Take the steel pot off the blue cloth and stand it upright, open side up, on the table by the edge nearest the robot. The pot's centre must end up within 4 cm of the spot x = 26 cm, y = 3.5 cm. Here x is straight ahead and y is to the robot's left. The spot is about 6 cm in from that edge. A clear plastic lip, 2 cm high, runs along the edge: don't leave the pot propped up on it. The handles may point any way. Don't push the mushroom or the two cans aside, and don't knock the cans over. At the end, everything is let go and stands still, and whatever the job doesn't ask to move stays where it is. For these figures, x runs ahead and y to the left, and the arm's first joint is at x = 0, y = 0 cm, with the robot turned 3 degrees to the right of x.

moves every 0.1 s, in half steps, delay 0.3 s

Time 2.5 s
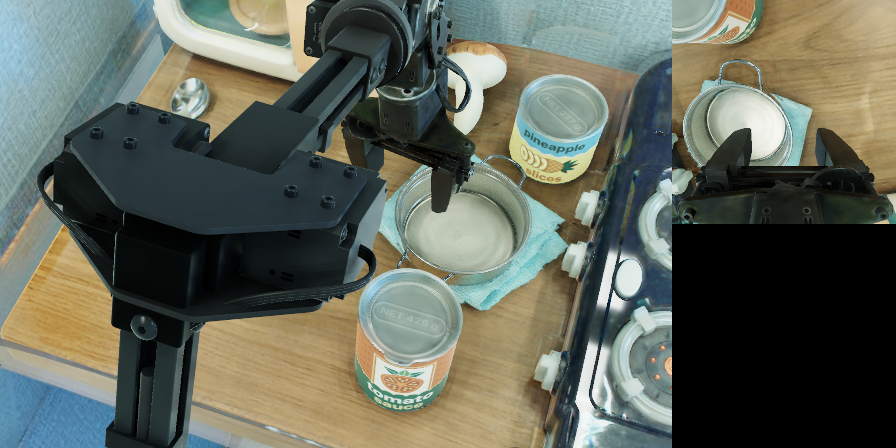C558 R512640347508600494414510550050

R500520500
R500538500
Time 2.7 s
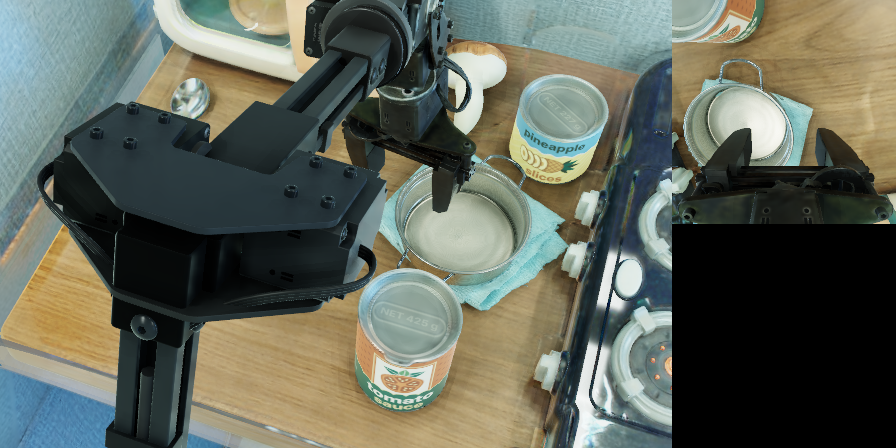C558 R512640347508600494414510550050

R500544498498500500483
R500542496498500500483
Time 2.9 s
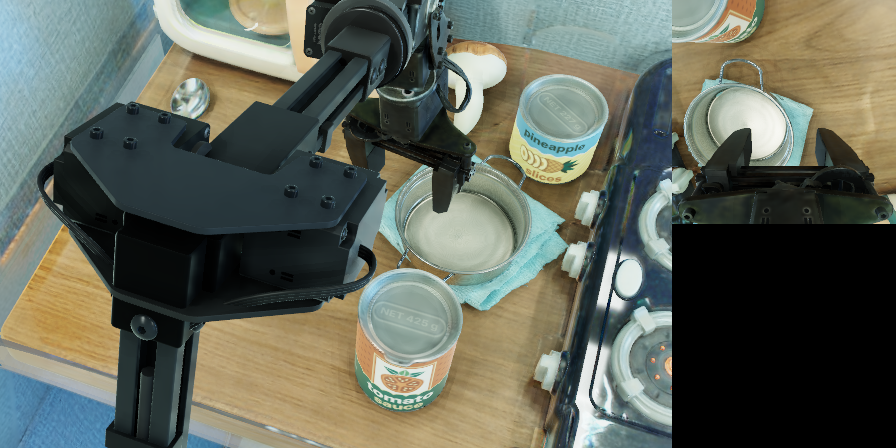C558 R512640347508600495414510550050

R498524496498500502460
R498510498498500502466
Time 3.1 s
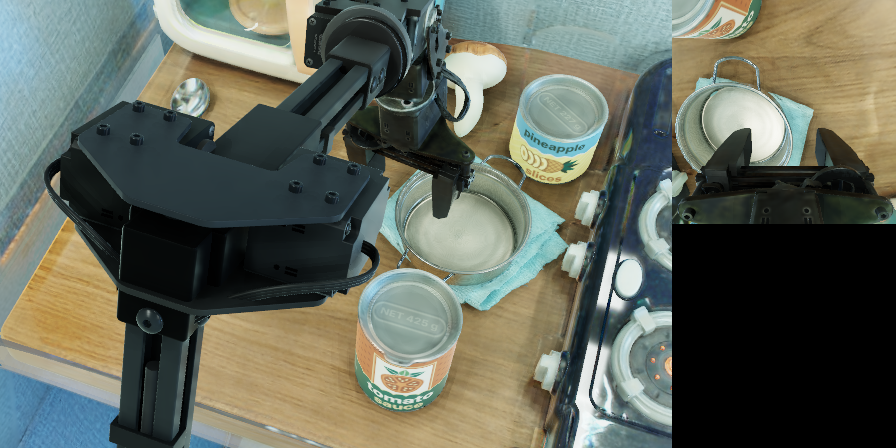C558 R512645347509600495414510549043

R498504500500502500480
R498502500500502500493
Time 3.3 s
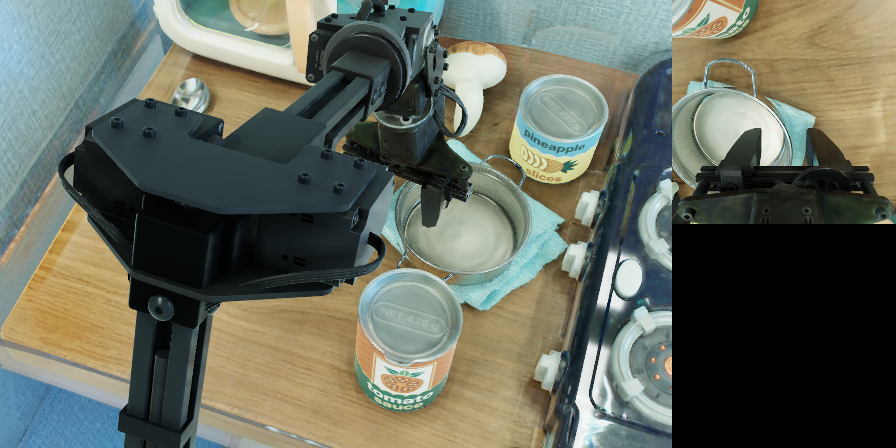C558 R512648347508599495413510549020

R498502500500502500493
R498502500500502502493
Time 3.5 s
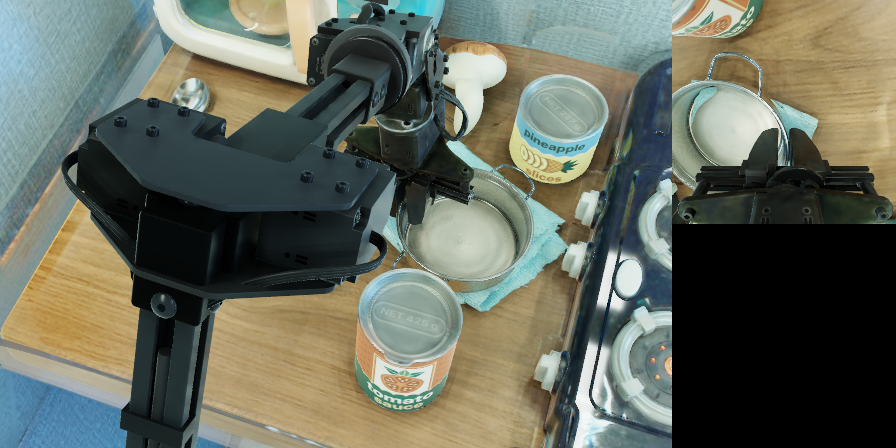C558 R512647347509599495413511548008

R498488500
R498474500
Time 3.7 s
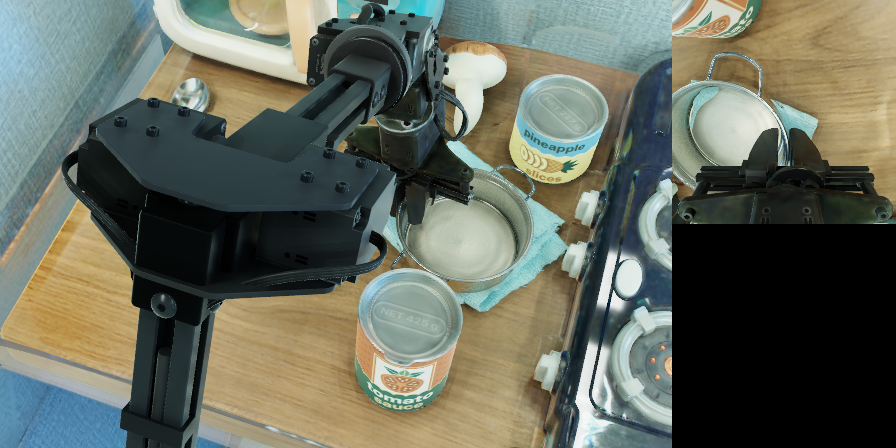C558 R512648347509599495413511548008

R500460502
R500450502
R502460504
R501474508
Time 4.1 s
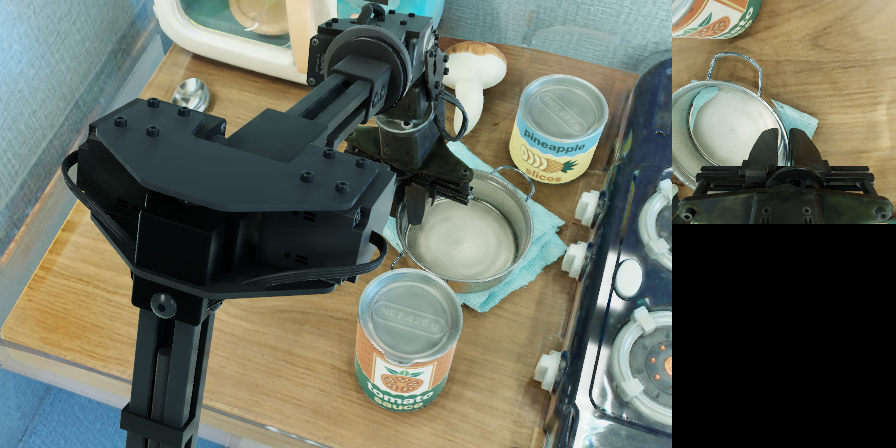C558 R512647346508599492413511548008

R502484504
R500488504
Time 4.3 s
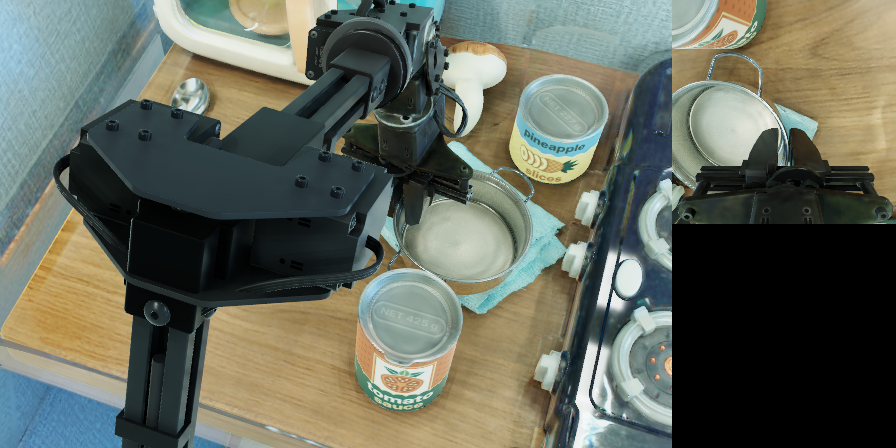C558 R512644346508599493413511549008

R502488504
R502486504
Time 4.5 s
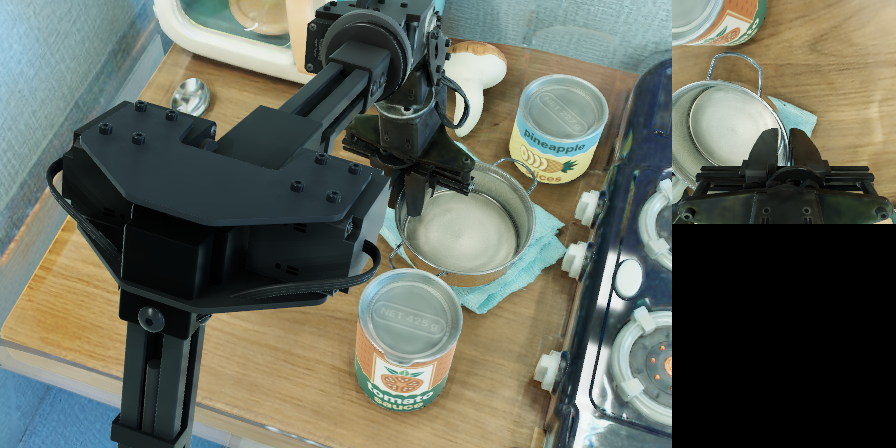C558 R512643346508599493413511549008

R502490502
R500494502
R500496502
hold
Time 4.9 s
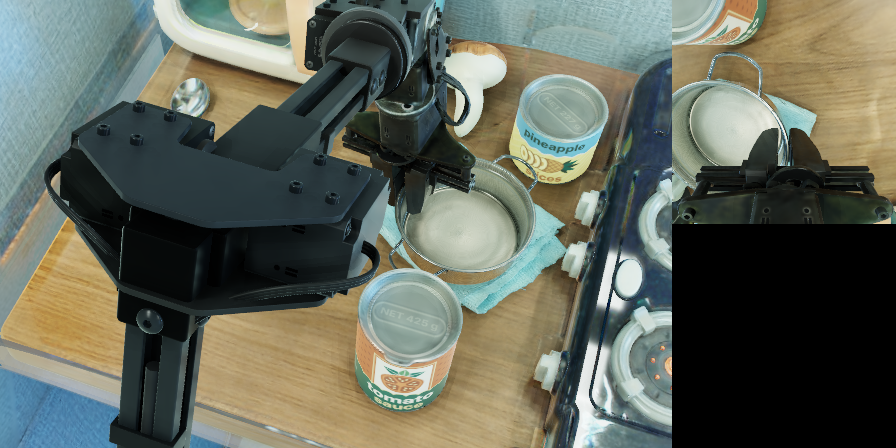C558 R512642346508599494414510549008

hold
hold
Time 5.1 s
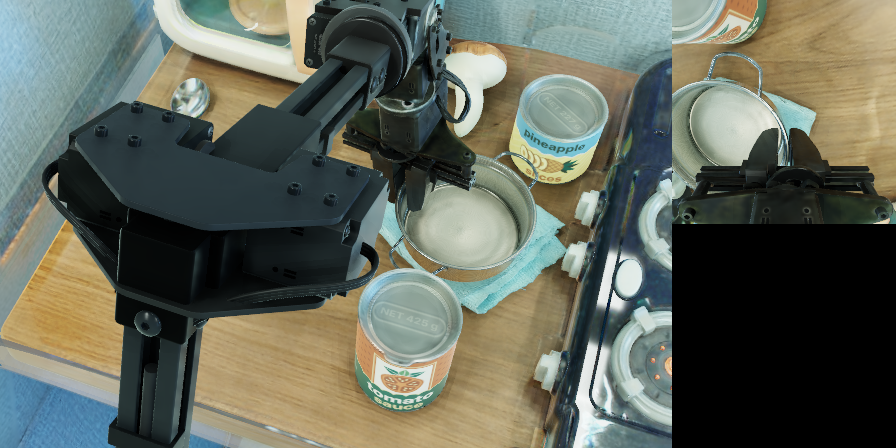C558 R512642346508599494414510549008

R473494512
R446488523
R446488523
R432490514500494500493
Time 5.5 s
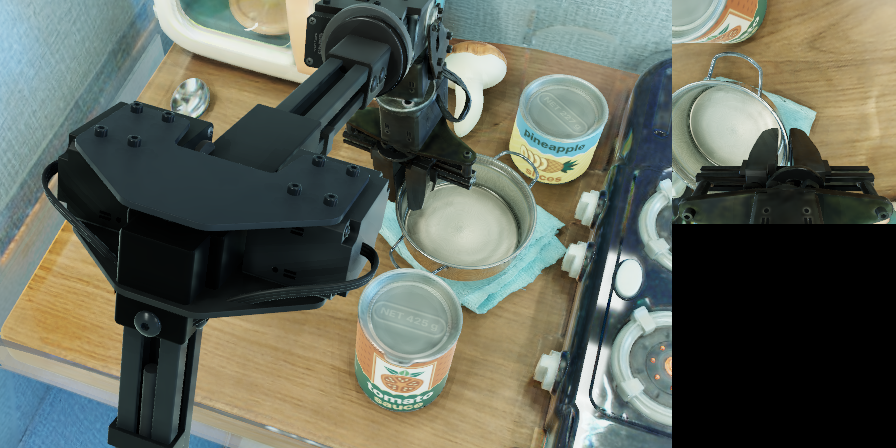C558 R512642346508599493414511550008

R415490506500492500493
R409490502500492500493
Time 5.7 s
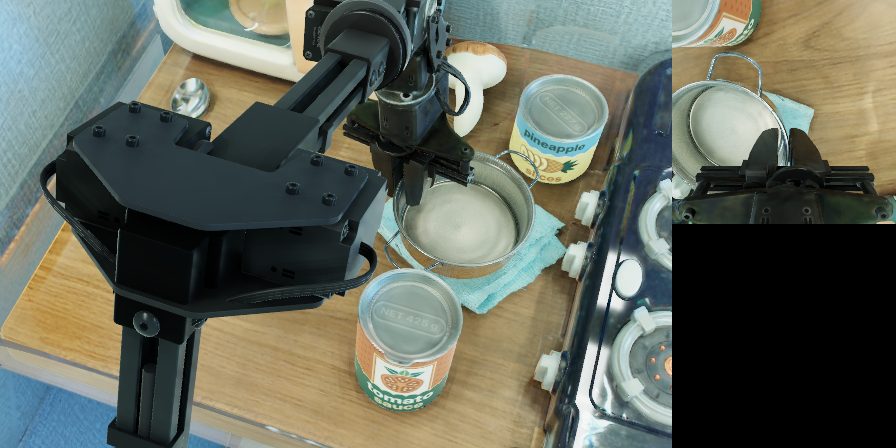C558 R510640348508599493416511553008

R409494486498492500493
R410500472498492500493
